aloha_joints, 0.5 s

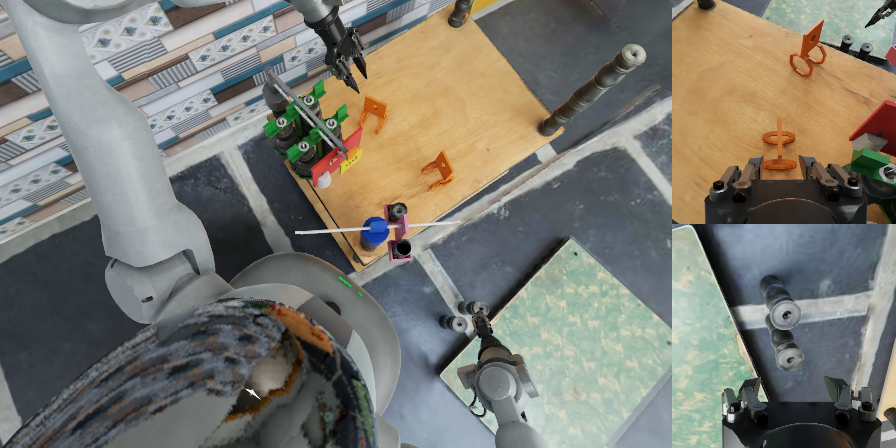R joints -57 10 -15 122 -67 3 -43, 355 -322 243, 45 3 -89, 32 93 19, 71. L joints 98 52 -33 -82 -85 -3 57, 528 290 521, 14 -48 -87, -96 -27 0, 39. Camera 128 8 1257, 16 14 -98, 67 -75 0
[1.706, 0.908, -0.583, -1.433, -1.488, -0.056, 1.001, 0.40, -0.987, 0.168, -0.266, 2.135, -1.174, 0.056, -0.759, 0.74]

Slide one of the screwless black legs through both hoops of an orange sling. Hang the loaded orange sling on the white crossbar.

[1.706, 0.908, -0.583, -1.433, -1.489, -0.055, 1.000, 0.42, -0.927, 0.488, -0.386, 1.972, -1.531, 0.126, -0.975, 0.75]
